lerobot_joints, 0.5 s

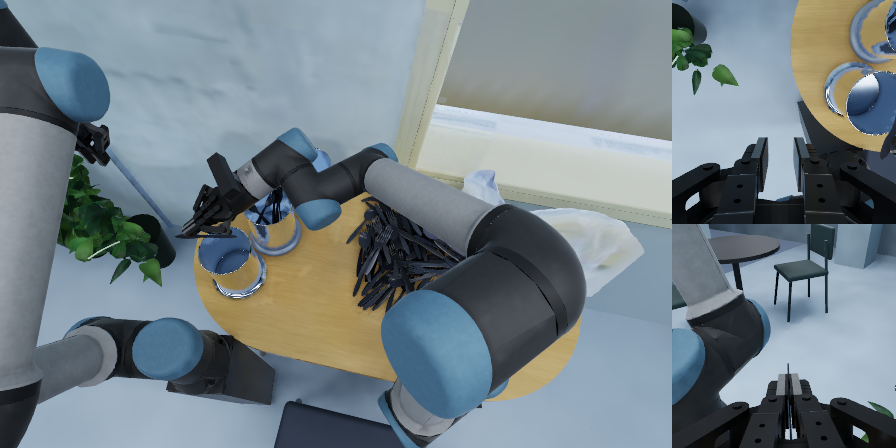R joints -145 -80 111 -131 -25 -79, 224 284 309, -46 78 -42, 86 51 1, 2. L joints -181 -113 94 -70 -90 10, 300 439 441, -2 0 -100, -18 -98 0, 20. Camera -109 -30 975, 48 2 -88, 5 -100 1
{"right_j1.pos": -145.2, "right_j2.pos": -80.4, "right_j3.pos": 111.1, "right_j4.pos": -130.8, "right_j5.pos": -25.5, "right_j6.pos": -79.2, "right_grip.pos": 3, "left_j1.pos": -180.8, "left_j2.pos": -113.3, "left_j3.pos": 94.5, "left_j4.pos": -69.9, "left_j5.pos": -90.1, "left_j6.pos": 9.7, "left_grip.pos": 23}

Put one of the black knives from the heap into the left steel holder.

{"right_j1.pos": -146.5, "right_j2.pos": -74.5, "right_j3.pos": 113.8, "right_j4.pos": -130.9, "right_j5.pos": -22.8, "right_j6.pos": -88.2, "right_grip.pos": 0, "left_j1.pos": -180.8, "left_j2.pos": -113.3, "left_j3.pos": 94.5, "left_j4.pos": -69.9, "left_j5.pos": -90.1, "left_j6.pos": 9.7, "left_grip.pos": 23}
